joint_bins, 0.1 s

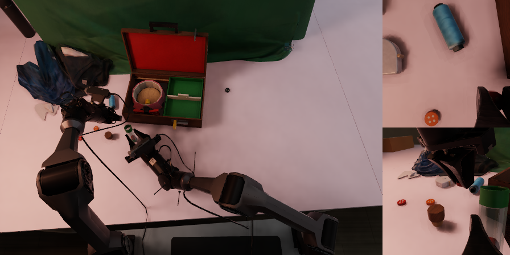R joints 66 153 -107 41 -44 -26, 374 266 55, 79 61 -7, 61 -79 -8, 28. L joints 15 113 -79 -17 41 41, 455 350 67, 38 -12 -92, -29 -96 0, 18. Camera -2 56 903, 42 -1 -91, -7 -100 -2

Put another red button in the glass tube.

128 128 128 128 128 128 44 123 118 133 130 133 125 27
